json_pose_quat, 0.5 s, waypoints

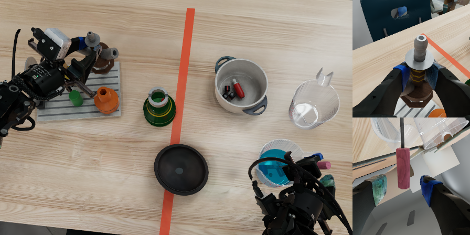R 248 -278 126, 74 -44 -51, 67 58 47, 39. L 427 174 153, 80 -53 -29, -55 -83 0, 19. Camera 58 -32 897, 31 4 -95, 12 -99 0
{"right": {"position": [0.248, -0.278, 0.126], "rotation": [0.497, 0.459, 0.737, 0.011], "gripper": 0.039}, "left": {"position": [0.427, 0.174, 0.153], "rotation": [0.173, 0.768, -0.233, 0.571], "gripper": 0.019}}

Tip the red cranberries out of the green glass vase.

{"right": {"position": [0.225, -0.261, 0.142], "rotation": [0.498, 0.459, 0.736, 0.012], "gripper": 0.044}, "left": {"position": [0.429, 0.174, 0.143], "rotation": [0.174, 0.770, -0.233, 0.568], "gripper": 0.004}}
